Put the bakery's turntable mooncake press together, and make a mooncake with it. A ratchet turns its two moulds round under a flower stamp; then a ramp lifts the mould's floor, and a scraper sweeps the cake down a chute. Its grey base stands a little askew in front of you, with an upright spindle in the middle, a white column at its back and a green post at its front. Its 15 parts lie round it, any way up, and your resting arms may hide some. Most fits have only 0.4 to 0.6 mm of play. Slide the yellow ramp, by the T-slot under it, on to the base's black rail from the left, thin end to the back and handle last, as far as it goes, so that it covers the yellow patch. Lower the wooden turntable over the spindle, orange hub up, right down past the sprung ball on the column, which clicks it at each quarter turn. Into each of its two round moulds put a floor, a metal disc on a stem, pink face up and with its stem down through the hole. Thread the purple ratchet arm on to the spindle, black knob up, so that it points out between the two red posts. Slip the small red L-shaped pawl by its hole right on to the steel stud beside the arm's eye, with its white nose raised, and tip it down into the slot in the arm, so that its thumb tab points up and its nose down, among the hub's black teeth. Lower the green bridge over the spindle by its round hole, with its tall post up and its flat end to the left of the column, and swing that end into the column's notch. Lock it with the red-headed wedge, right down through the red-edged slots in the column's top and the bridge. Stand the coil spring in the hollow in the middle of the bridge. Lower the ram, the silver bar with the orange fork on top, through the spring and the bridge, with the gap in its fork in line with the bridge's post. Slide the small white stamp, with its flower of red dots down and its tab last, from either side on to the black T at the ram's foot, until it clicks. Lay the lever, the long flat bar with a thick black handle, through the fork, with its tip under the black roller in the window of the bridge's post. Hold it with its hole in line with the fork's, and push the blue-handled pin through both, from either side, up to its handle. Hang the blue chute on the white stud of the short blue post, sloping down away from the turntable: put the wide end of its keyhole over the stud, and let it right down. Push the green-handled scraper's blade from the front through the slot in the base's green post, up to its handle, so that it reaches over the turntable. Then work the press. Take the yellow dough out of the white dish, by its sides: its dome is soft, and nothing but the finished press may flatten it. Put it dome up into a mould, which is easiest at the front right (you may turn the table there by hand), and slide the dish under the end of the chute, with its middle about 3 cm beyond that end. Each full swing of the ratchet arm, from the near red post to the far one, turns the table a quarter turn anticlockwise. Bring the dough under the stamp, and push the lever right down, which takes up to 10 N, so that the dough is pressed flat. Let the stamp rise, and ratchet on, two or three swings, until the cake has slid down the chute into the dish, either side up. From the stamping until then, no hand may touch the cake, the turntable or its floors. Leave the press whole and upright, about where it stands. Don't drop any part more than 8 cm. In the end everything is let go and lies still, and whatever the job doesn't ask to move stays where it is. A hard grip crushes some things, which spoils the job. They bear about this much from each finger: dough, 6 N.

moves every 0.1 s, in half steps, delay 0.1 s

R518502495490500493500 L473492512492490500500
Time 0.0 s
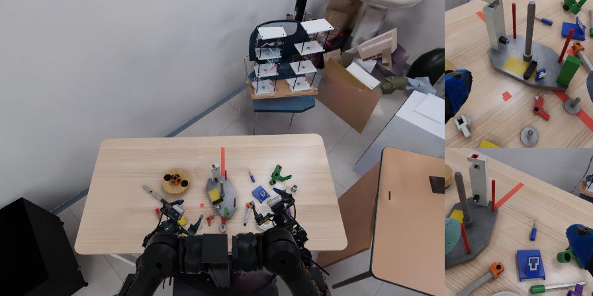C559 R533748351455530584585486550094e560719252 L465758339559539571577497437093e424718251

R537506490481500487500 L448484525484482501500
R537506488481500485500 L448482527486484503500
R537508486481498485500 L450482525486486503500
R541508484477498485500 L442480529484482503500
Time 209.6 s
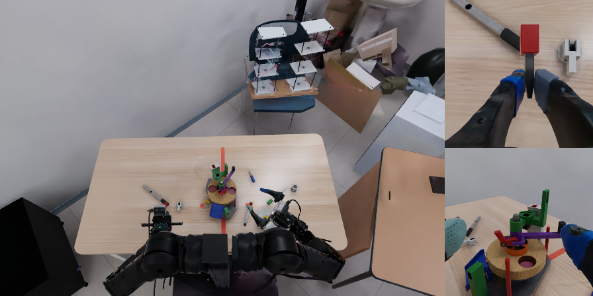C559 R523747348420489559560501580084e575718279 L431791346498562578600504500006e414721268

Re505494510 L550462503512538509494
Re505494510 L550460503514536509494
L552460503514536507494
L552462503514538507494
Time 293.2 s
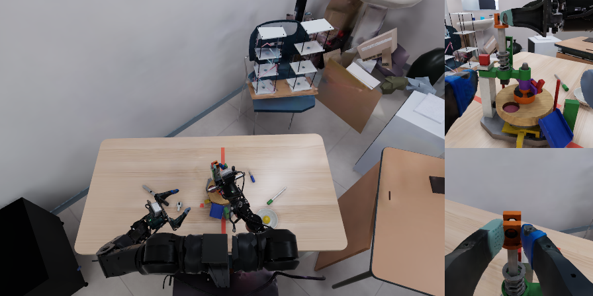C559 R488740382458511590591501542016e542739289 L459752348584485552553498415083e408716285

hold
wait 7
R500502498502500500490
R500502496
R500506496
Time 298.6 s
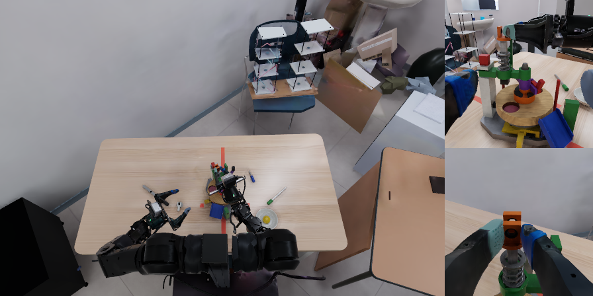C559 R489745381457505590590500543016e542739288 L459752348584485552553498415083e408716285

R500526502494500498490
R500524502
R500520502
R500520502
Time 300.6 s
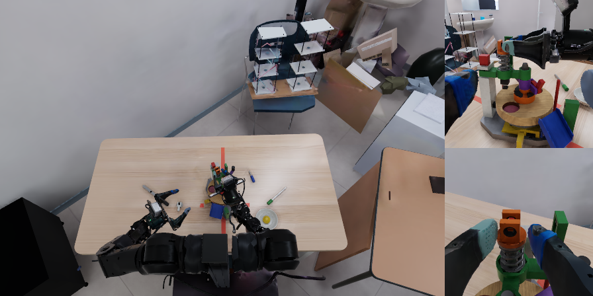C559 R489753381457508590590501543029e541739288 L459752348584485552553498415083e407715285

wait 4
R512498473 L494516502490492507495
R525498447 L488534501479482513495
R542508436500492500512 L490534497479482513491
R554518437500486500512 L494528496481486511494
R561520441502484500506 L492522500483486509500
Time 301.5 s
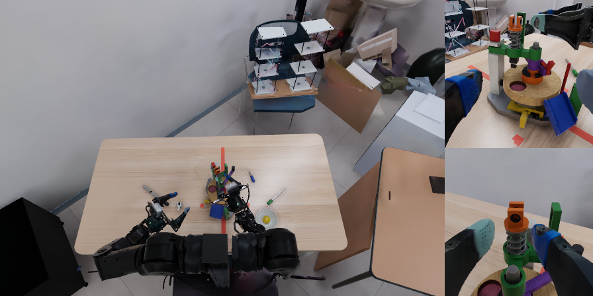C559 R493751373454505589589502546037e546738282 L457758348578498562562493422075e406713283

R542516462500490498500 L494512500490492505500
R544518466500488500515 L496514498490492505494
R550512459504480504515 L492522502488488507494
R567518454506478500508 L492526498483486509500
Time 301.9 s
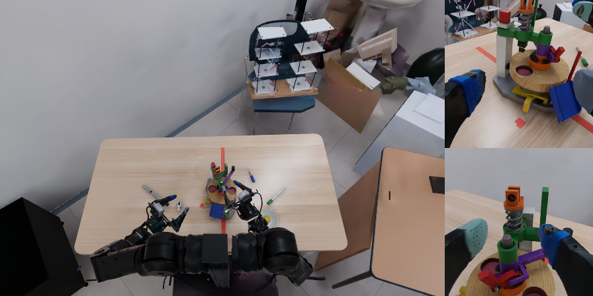C559 R500752364444500583583503556050e556734277 L455762348573508568568489428069e405711282

R548520471500486498500 L494514500490492505500
R546518471500486498515 L496512498492492506494
R552514461504480502515 L492522502485488509494
R567520456504478500508 L492526498483486509500
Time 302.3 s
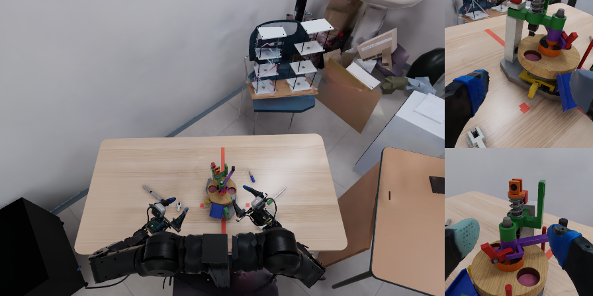C559 R509753357434494575575503566064e563729276 L453766348567519572575487435064e405710281

R546518473502488498500 L494512500492492506500
R544516472502486498516 L496514498490492505494
R548512459506478502516 L490522501485488509494
R565516458506478500508 L492524500483486509500
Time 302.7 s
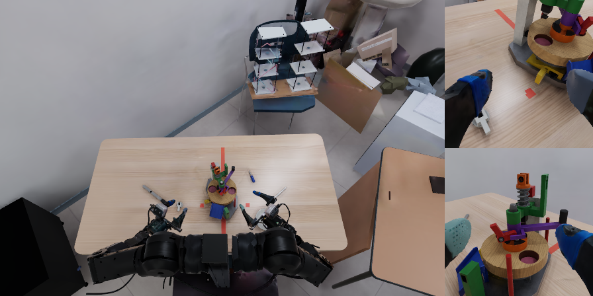C559 R518755349425490566566503575079e568726277 L451771347560529575580485442059e404709280

R543510478502488498500 L496512500490492505500
R520506499 L494518498488488507494
R504500502 L486534499479480513494
L488538497475480515491
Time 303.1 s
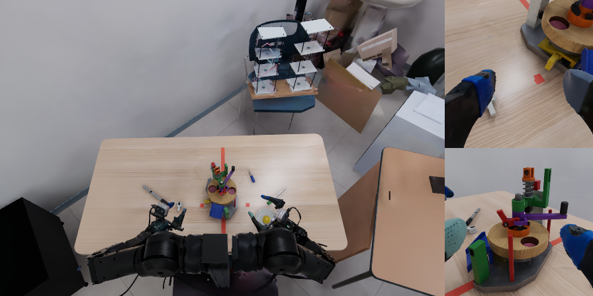C559 R525757345421489560561501580083e570724279 L449776347550541576586485452053e404708280

L490536499475480513493
L492536502475478513491
L492536502477478513494
L492534502477478513491
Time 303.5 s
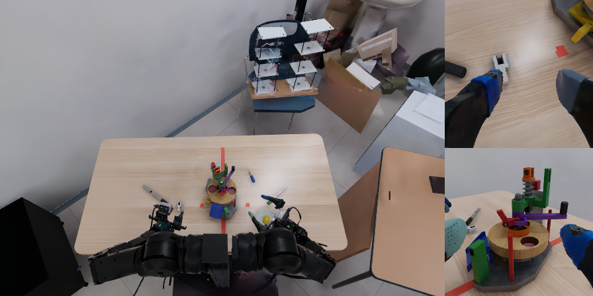C559 R525757345421489560560501580083e570724279 L445785345532561573594488469042e405710280

L490534501475478513494
L492532502477480511488
L494530502479482511491
L498524500486486507495
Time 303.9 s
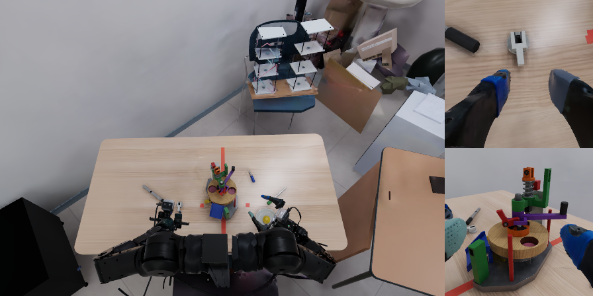C559 R525757345421489560560501580083e570724279 L442791345514575565599494485029e407714281

Re505496510 L502518504492492504500e514522497
Re505496510 L498520504494494504500
L496516508496494502500
R502498504 L496516506496496502500
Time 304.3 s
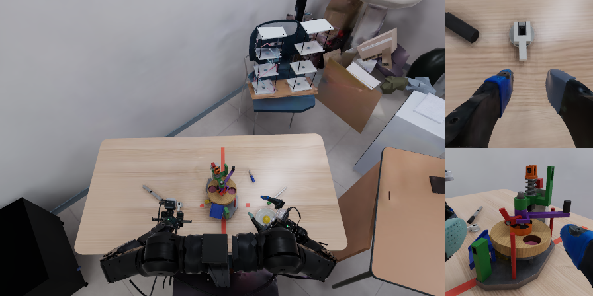C559 R524757344420490559559501581083e571723280 L442795345509579560600496491026e410718282

L498512508498496502500
L500514506496496502500
L500514504
L500508502
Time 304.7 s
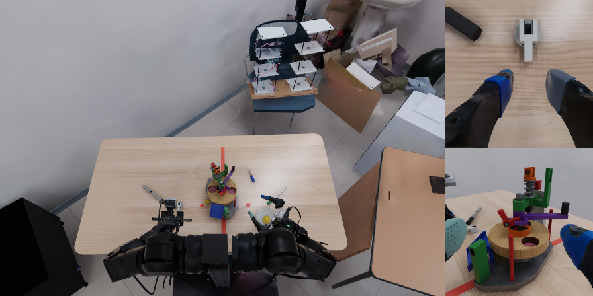C559 R525757345420489559560501580083e571723280 L441798346506581559600496495026e411720282

L502504500
L504502500
L504502498
L502504498
L504504498
hold
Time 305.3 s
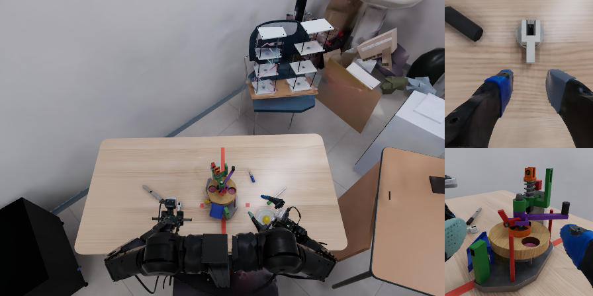C559 R524757345420489559560501580083e571723280 L441798346505581559600497495026e411721283

hold
hold
hold
L501510510498500502500
L503518518
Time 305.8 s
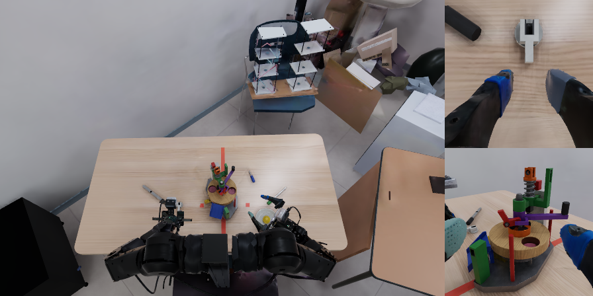C559 R524757345420489559560501580083e571723280 L441799347505581558600497495026e412722283

L505514518
L501514514
L501516512
L499514510
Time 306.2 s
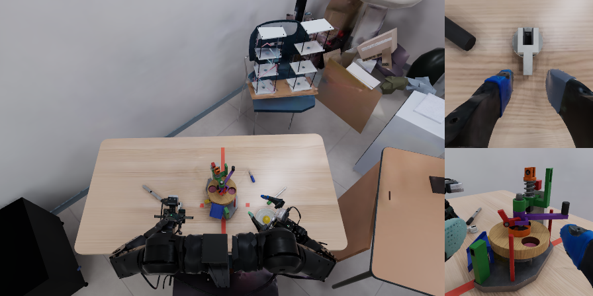C559 R524757345420489559560501580083e571723280 L442802350505582558600498495026e414724285

L500512508
L500510508
L502512508
L500508506
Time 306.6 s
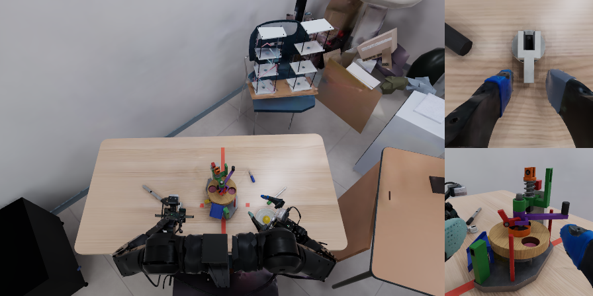C559 R524757345420489559560501580083e571723280 L442805351505582557600498495026e416726287

L500504506
L500504504
L502502504500502498474
L502500500500502498474
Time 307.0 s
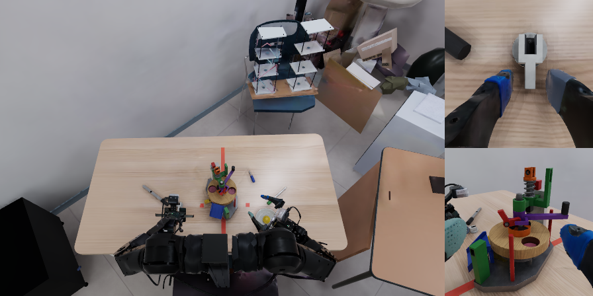C559 R524757345420489559560501580084e571723280 L442806352505582557600498495019e417727287

L500500502500500500488
L500500500500500500493
L498500500500500500493
L500500500500500500493
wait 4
L504468502500504500493
L508436506500508500493
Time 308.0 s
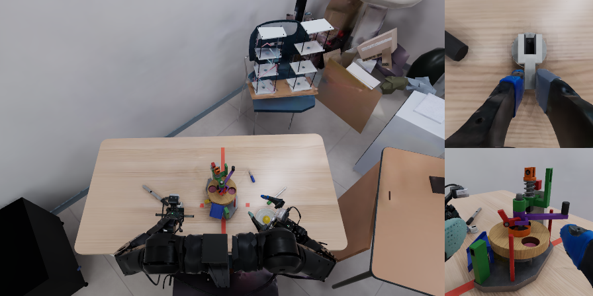C559 R524757345420489559560501580084e571723280 L442805352506582557600497494007e416726288

L523430517502522500493
L537442526502532498493
L540452528504538498493
L539460526502538500493
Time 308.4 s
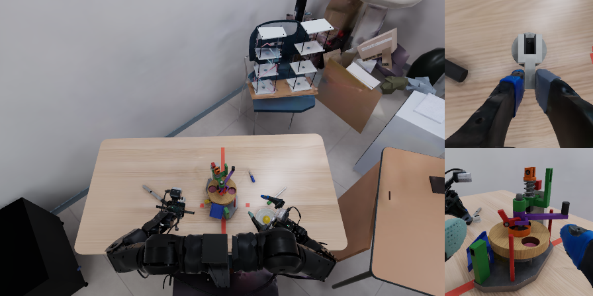C559 R524757345420489559560501580084e571723280 L447794355515582555597497477007e412721290

L539464526502538500493
L538466528502538500493
L535472526502538500493
L535474526502538500493
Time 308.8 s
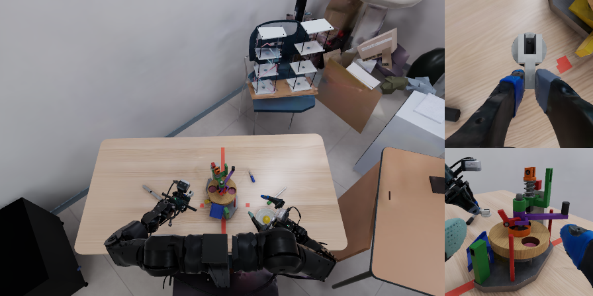C559 R524757345420489559560501580084e571723280 L455787360531582549587496451008e411719295

L537480526502536500493
L539484526502536500493
L537490526500536502493
L537492526500536502493
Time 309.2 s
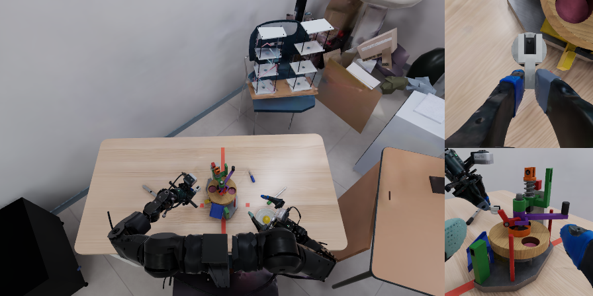C559 R524757345420489559560501580084e571723280 L462783365543582539571497429008e414719302

L537494526502536500493
L535498526502536500493e534508542
L533500524500530500493
L531498522500522498493
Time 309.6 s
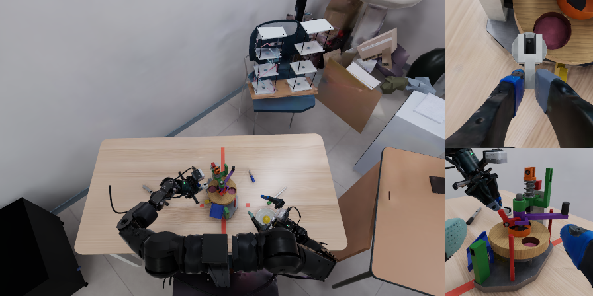C559 R524757345420489559560501580084e571723280 L469783370551582526550497413008e419720310

L525498519502516500493
L517502513500512500493
L516500509500506500493
L514498509e503484518
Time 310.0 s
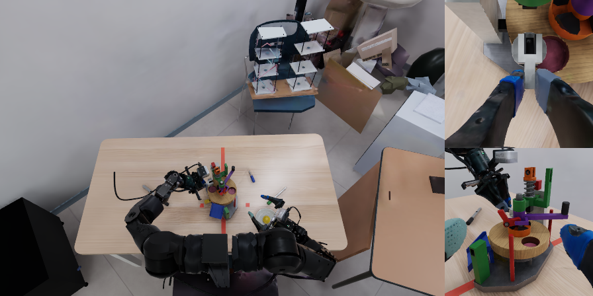C559 R524757345420489559560501580084e571723280 L474783373554582521540497408008e424720315

L516496507e503484518
L514496507
L514498509
L514498505
